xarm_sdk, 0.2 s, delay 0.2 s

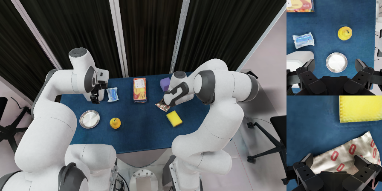R 444 -216 16, 0 1 -100, -39 92 1, 85. L 333 243 312, 1 -1 -100, -100 0 -1, 85. Camera -159 3 1097, 53 -1 -85, -2 -100 0
right.set_servo_cartesian([444.2, -216.4, 16.0, 179.4, 0.2, -156.8])
right.set_gripper_position(850)
left.set_servo_cartesian([333.2, 242.6, 311.8, -179.4, -0.6, -90.0])
left.set_gripper_position(849)

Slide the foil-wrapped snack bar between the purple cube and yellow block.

right.set_servo_cartesian([454.4, -212.6, 91.6, 179.5, 0.1, -156.8])
right.set_gripper_position(849)
